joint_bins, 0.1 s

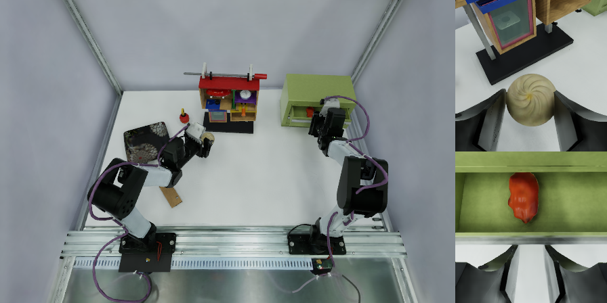R joints -7 94 52 13 -3 -1, 455 -353 116, 87 -5 -48, -6 -100 -1, 31. L joints -25 94 31 54 9 5, 387 102 123, 82 -55 -15, -57 -82 -6, 55. Camera -174 2 951, 51 1 -86, 1 -100 -1

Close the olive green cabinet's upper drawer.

128 133 135 126 127 128 84 115 136 135 132 102 127 141
